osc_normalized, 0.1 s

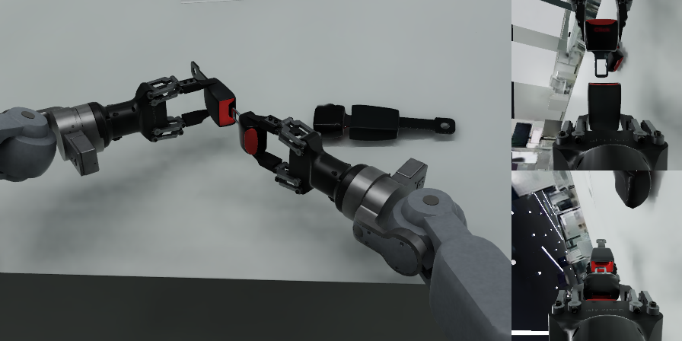R 562 -11 100, 58 81 -9, -34 14 -93, 53. L 654 72 73, 51 -81 -30, -35 13 -93, 48. Camera -4 -204 862, 54 20 -82, 10 -98 -17

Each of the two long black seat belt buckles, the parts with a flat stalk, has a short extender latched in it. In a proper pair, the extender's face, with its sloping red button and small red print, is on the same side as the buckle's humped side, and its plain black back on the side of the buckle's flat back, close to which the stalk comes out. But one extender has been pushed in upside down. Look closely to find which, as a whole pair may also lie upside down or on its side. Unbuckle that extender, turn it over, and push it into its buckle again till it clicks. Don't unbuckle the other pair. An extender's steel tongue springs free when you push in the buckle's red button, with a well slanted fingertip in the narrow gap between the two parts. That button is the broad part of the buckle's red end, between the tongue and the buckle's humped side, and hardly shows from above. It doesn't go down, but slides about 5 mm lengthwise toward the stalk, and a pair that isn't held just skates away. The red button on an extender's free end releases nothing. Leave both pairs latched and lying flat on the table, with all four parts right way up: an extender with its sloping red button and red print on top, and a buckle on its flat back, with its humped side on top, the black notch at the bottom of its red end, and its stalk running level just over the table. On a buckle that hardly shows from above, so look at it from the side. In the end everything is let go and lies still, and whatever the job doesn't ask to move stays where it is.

[0.023, 0.019, -0.006, -0.002, -0.005, 0.013, 0.75, 0.001, 0.002, 0.000, 0.000, 0.000, 0.000, 0.90]
